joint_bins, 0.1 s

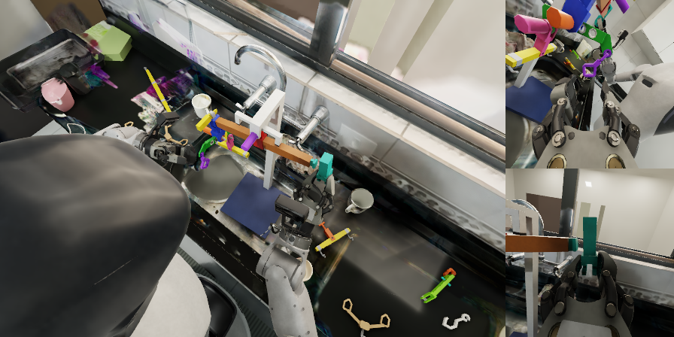R joints 113 50 -131 -125 -78 40 1, 473 -128 339, 86 18 47, 11 -98 18, 28. L joints 94 -39 -90 -95 -36 -56 -56, 348 230 192, 29 -95 15, -71 -10 70, 41. Camera 149 -174 931, 35 28 -89, 62 -78 0

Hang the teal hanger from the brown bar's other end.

128 131 126 129 123 130 130 0 128 128 128 128 128 128 128 88
